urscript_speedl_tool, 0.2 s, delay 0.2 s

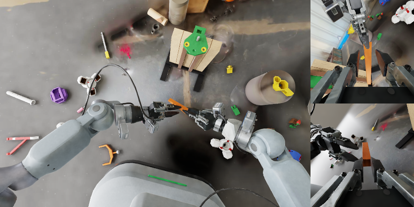R 86 728 23, -83 41 38, 56 59 58, 16. L 52 719 22, 94 34 9, -22 77 -60, 33. Camera 967, -5 100 7, 100 5 0

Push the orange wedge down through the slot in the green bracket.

speedl(in_tool([0.000, 0.000, 0.000, 0.00, 0.00, 0.00]), a=5) # right
rq_move(255) # right
speedl(in_tool([-0.004, 0.001, -0.043, -0.02, -0.01, 0.01]), a=5) # left
rq_move(172) # left
